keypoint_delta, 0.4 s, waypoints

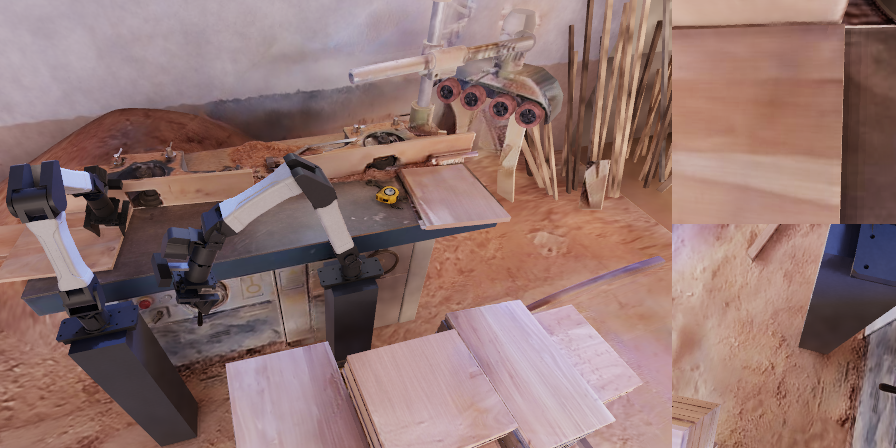R -351 828 579, -43 86 -26, -50 1 87, 74. L -767 907 906, -21 93 31, 97 16 18, 73. Camera 927, 0 69 72, 100 0 0

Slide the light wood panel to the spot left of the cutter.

R503494501497501504502500497 L467503495499504484507504494
